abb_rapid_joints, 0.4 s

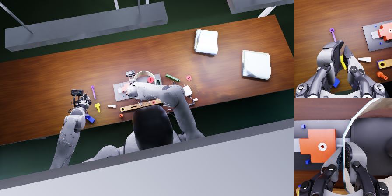R joints -147 103 127 -77 96 40 -1, 513 38 103, 50 1 -86, 2 -100 0, 3. L joints 7 16 -16 -129 -6 12 -36, 421 373 294, 76 -15 -63, -20 -98 0, 0. Camera 63 16 1425, 23 -4 -97, -20 -98 -1
T_ROB_R: MoveAbsJ [-147.4,103.5,127.4,-77.2,96.3,40.1,-0.8], vmax, fine, tool0;
T_ROB_R: g_MoveTo 2.7;
T_ROB_L: MoveAbsJ [6.9,15.8,-16.2,-129.3,-5.8,11.8,-36.1], vmax, fine, tool0;
T_ROB_L: g_MoveTo 0.0;

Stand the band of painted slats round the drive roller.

T_ROB_R: MoveAbsJ [-149.9,108.5,128.4,-70.4,96.9,42.6,1.5], vmax, fine, tool0;
T_ROB_R: g_MoveTo 0.0;
